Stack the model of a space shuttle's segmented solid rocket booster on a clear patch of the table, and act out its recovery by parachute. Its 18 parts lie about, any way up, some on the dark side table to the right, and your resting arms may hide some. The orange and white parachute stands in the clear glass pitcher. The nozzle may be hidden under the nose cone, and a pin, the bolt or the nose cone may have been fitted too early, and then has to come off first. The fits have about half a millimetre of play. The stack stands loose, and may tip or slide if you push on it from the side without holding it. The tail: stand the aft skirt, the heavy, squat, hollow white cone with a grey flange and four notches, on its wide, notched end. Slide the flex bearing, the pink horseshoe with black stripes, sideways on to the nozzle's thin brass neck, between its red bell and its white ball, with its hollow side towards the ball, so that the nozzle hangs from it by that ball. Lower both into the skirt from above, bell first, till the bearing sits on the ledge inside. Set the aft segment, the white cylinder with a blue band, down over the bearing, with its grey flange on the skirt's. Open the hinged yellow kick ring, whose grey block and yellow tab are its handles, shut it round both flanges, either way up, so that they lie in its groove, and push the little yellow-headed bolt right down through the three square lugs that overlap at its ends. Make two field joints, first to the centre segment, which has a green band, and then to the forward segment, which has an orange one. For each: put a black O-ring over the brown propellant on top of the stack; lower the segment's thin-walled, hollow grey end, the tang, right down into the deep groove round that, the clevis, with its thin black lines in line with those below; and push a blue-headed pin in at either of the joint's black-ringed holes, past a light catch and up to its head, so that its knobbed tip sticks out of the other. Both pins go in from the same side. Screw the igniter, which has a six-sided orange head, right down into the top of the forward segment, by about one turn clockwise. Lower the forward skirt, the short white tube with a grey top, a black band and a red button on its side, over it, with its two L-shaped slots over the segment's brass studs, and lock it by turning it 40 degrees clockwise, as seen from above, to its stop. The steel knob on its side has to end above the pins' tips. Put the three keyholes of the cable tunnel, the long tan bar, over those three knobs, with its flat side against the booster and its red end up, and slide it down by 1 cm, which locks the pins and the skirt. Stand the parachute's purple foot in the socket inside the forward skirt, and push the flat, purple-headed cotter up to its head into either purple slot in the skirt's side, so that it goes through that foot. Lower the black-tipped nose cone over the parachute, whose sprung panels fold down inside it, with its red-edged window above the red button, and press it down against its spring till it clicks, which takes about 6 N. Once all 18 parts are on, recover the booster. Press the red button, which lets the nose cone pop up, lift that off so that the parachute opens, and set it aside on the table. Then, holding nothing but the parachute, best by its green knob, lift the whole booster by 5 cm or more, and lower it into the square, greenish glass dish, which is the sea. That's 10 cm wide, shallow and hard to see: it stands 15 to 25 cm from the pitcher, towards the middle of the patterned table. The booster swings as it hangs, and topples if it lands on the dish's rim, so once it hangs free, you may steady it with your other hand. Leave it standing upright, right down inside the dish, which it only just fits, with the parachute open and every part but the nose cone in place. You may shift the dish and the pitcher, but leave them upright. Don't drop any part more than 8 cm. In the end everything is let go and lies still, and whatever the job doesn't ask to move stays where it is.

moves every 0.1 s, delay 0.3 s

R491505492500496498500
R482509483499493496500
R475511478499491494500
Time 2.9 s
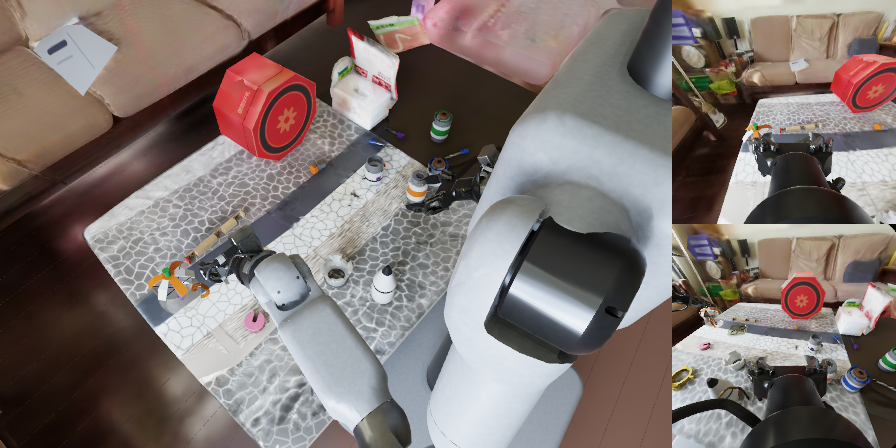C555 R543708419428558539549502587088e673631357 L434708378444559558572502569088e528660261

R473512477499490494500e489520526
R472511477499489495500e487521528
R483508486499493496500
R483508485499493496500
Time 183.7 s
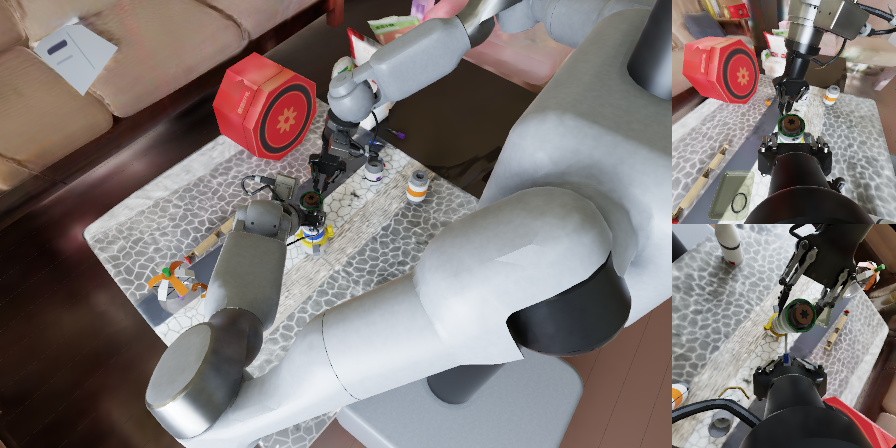C555 R487721430473596490404473506012e584608456 L486715410525571565594498466057e467624278

L502498501500500499508
L502498501
L502497502
L502497502
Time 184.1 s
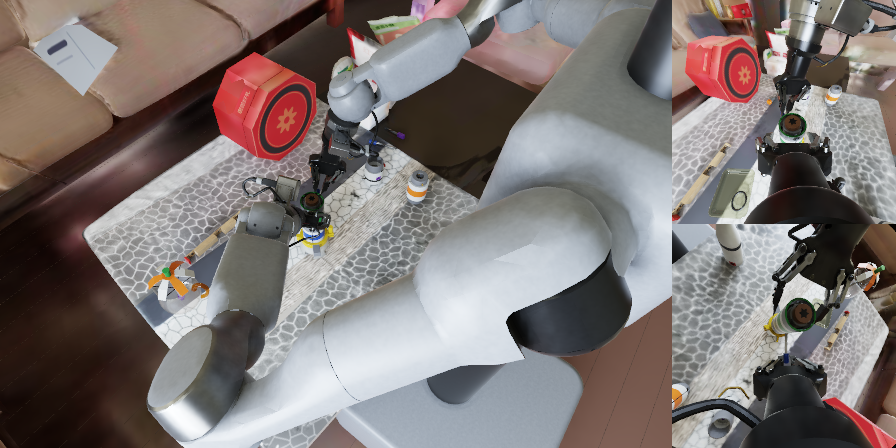C555 R487721430473596490404473505012e584608456 L485715409524572565594499467080e468624278

L502497502
L502497502
L503497502
L502501503507498499500
L502506503513496497500
L501516496512494496500
L499517496512493497500
L500514498513493497500
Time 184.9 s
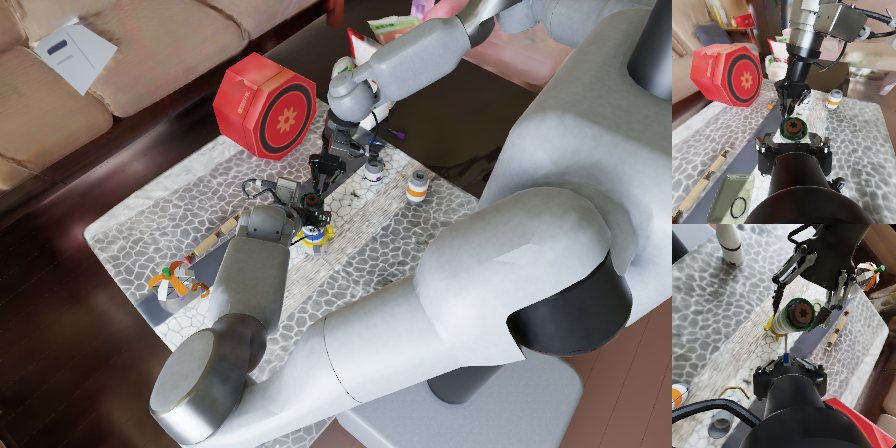C555 R487721430473596490404473505012e584608456 L486716411524562575595500470080e470627275

L501515497513494496500
L501511498507497497500
L500511498506497498500
L500505502509496498500
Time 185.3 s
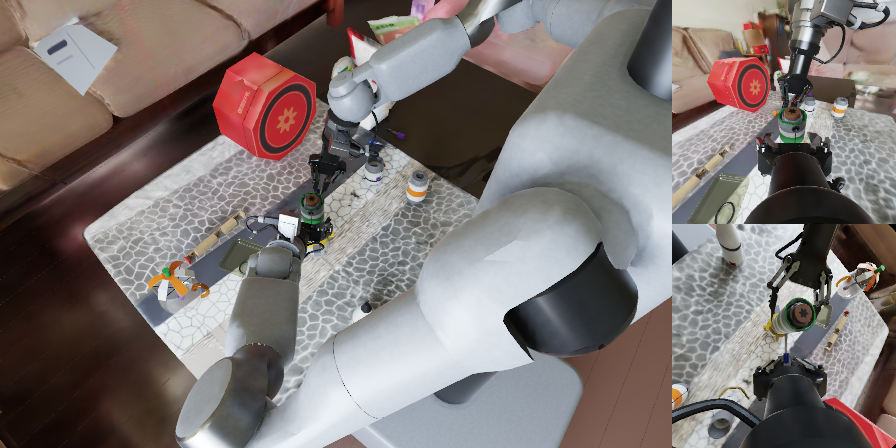C555 R487721430473596490404473506012e584608456 L486720411520547586597501477080e475632272

L502511498508496498500
L500510498508496498500
L499509500508496498500
L500510499508496498500
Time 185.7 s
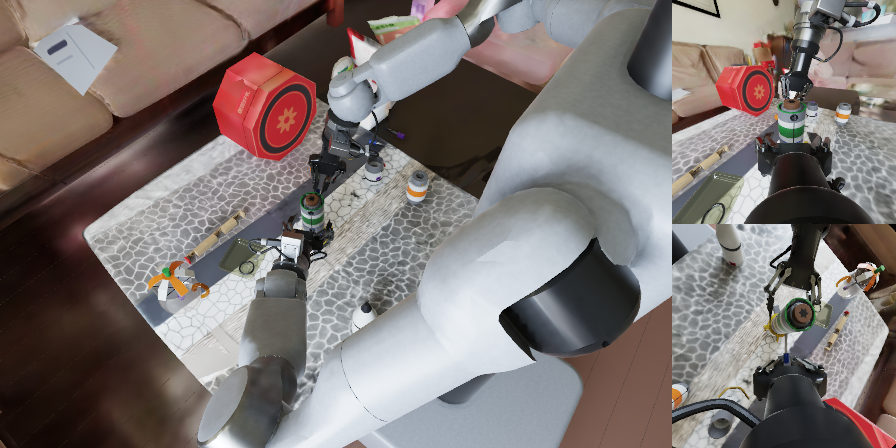C555 R487721430473596490404473506012e584608456 L486723411516535592598501482080e480638272

L500507499505497498500
L499506499
Le505504498
L501498501e504503498
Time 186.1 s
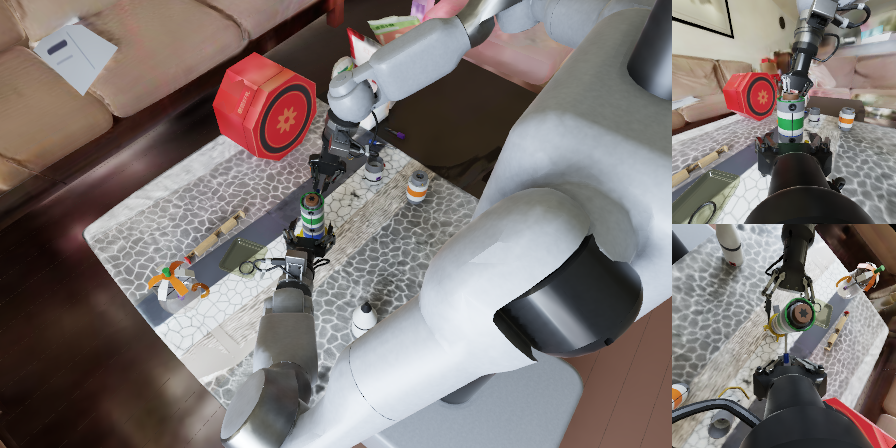C555 R487721430473596490404473506012e584608456 L486726411513527595599500486080e484642273

hold
hold
hold
hold
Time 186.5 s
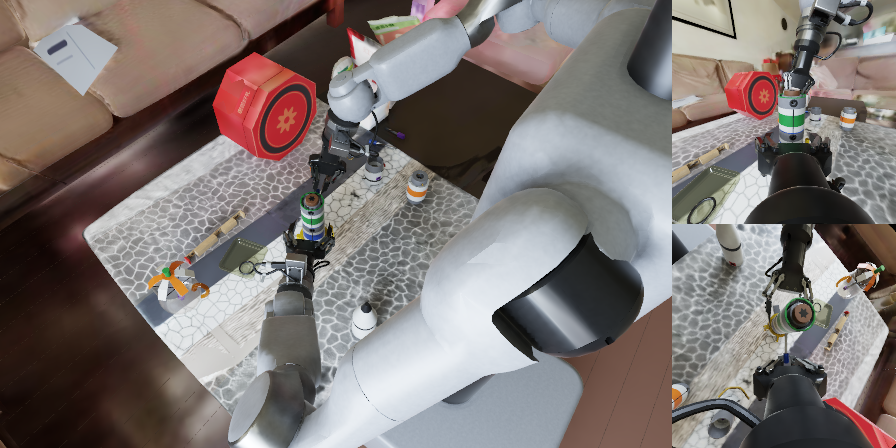C555 R487721430473596490404473506012e584608456 L486726411513527596599500487080e485644273

hold
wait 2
L500500500500499500460
R500500500500501500490 L500500500500500500460
R500499500 L501500500500500500460
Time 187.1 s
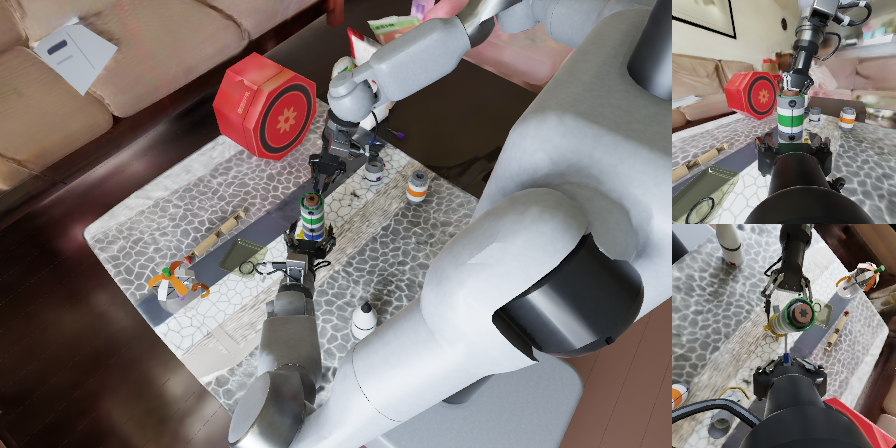C555 R487721430473596490404473506012e584608456 L486726411513527596599500487080e486644273

R500499500501501500490 L500500500500500500460
L500500500500500500460
R500499500501501500490 L500500500500500500460
hold
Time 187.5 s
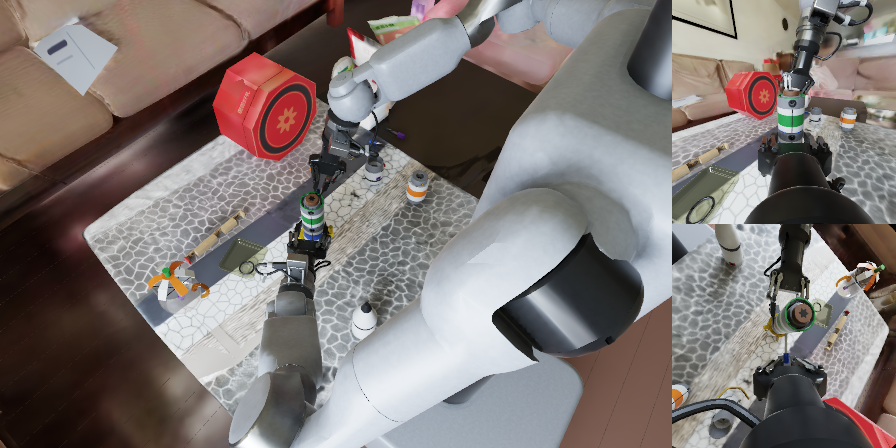C555 R487721430473596490404473506012e584608456 L486726411512527596599500488056e486644273

hold
hold
hold
hold
